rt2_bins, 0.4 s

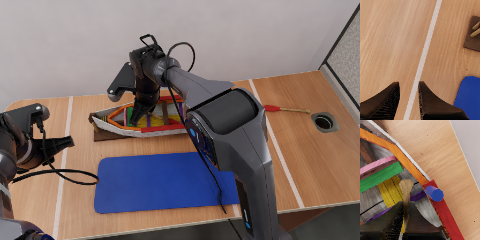R 409 49 63, 15 12 -98, 87 -49 8, 6. L 254 290 122, 30 16 -94, 32 -95 -6, 23. Camera -31 6 646, 56 -7 -83, -12 -99 0

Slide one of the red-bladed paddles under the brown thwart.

0 125 127 124 114 135 148 255 128 128 128 128 128 128 196
